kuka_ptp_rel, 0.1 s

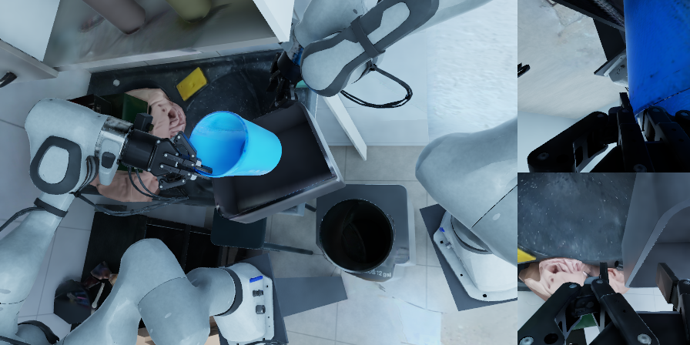R joints -62 51 82 -147 -20 168 -58, 427 29 173, 1 73 -68, -100 4 3, 50. L joints -65 -76 58 -155 9 98 106, 223 169 330, -40 -61 -68, 64 -72 27, 10. Camera -75 -195 950, 36 34 -87, -20 -88 -43

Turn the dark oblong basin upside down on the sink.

R: PTP_REL {A1 0.52, A2 0.30, A3 -0.14, A4 0.10, A5 -0.10, A6 -0.17, A7 -0.31}
R: GRIP(49.7)
L: GRIP(0.0)
